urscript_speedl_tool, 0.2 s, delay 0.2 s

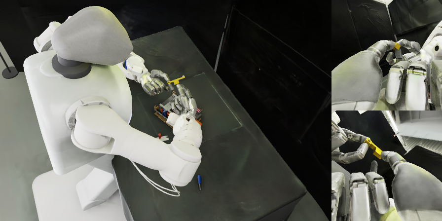R 68 1011 906, -48 -53 70, -16 -73 -66, 18, tips -47 -82 196, -44 -106 195, -27 -77 97, -8 -80 92, 11 -86 81. L 27 1008 925, 53 -67 -52, 25 71 -67, 9, tips -43 84 191, -45 102 191, -27 78 98, -5 79 94, 13 85 84. Camera 1223, 1 80 61, 100 -1 0

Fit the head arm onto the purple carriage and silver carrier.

speedl(in_tool([0.001, 0.000, 0.031, -0.06, 0.00, 0.01]), a=5) # right
rq_move(211) # right
set_thumb([0.000, 0.000, 0.000]) # right
set_index([0.000, 0.000, 0.000]) # right
set_middle([0.000, 0.000, 0.000]) # right
set_ring([0.000, 0.000, 0.000]) # right
set_little([0.000, 0.000, 0.000]) # right
speedl(in_tool([0.000, 0.000, 0.000, 0.00, 0.00, 0.00]), a=5) # left
rq_move(255) # left
set_thumb([0.000, 0.000, 0.000]) # left
set_index([0.000, 0.000, 0.000]) # left
set_middle([0.000, 0.000, 0.000]) # left
set_ring([0.000, 0.000, 0.000]) # left
set_little([0.000, 0.000, 0.000]) # left
